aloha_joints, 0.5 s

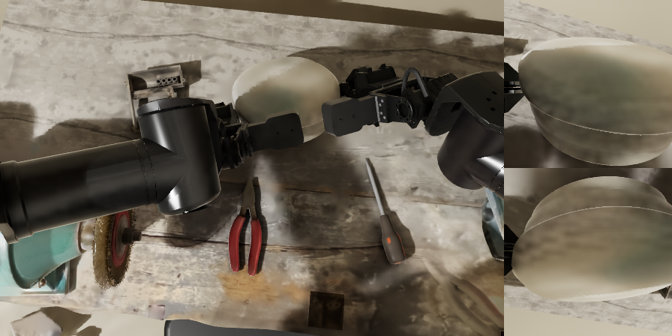R joints -76 -46 92 -89 -9 17 38, 607 -149 91, 46 38 -80, 81 19 55, 0. L joints 85 155 71 -98 71 58 14, 559 52 91, 58 -12 -80, -81 -21 -55, 0. Camera 232 20 883, 29 -1 -96, -2 -100 0
[1.485, 2.713, 1.239, -1.714, 1.241, 1.018, 0.237, 0.00, -1.324, -0.805, 1.602, -1.552, -0.156, 0.301, 0.664, 0.00]

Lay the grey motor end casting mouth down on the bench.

[1.582, 2.764, 1.223, -1.716, 1.176, 1.003, 0.489, 0.00, -1.225, -0.834, 1.604, -1.556, -0.061, 0.203, 0.407, 0.00]
